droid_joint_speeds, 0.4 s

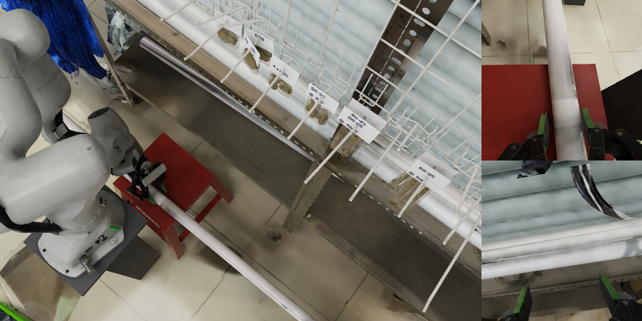R joints -7 -70 -43 -172 -12 157 -32, 348 -547 682, 83 0 -55, -1 -100 -2, 88. L joints 68 80 -11 -135 22 175 126, 164 347 4, -16 -62 -77, -98 0 19, 47. Camera 58 -85 1443, 24 20 -95, 63 -78 0

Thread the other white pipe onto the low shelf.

[0.00, 0.00, 0.00, 0.00, 0.00, 0.00, 0.00, 0.00, 0.01, -0.23, -0.07, -0.20, -0.03, -0.03, -0.06, 0.92]
